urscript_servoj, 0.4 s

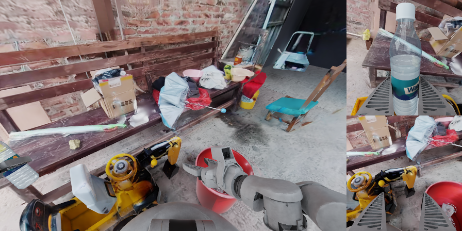R joints -56 -75 -34 -156 82 -18 -51, 398 -59 547, 69 37 -62, 37 -92 -14, 95. L joints 101 23 -74 -137 -110 58 40, 314 582 627, 71 26 -65, 56 -78 29, 67. Base. Camera 42 28 1059, 80 2 -59, 2 -100 0
servoj([-0.9733, -1.3095, -0.5895, -2.7151, 1.4393, -0.3212, -0.8817]) # right
rq_move(53) # right
servoj([1.7701, 0.3967, -1.2859, -2.3881, -1.9269, 1.0110, 0.7023]) # left
rq_move(113) # left
set_base([0.000, 0.000, 0.0000])

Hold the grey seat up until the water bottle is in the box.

rq_move(52) # right
servoj([1.7829, 0.3890, -1.2974, -2.3899, -1.9333, 1.0095, 0.6967]) # left
rq_move(199) # left
set_base([0.000, 0.000, -0.0003])
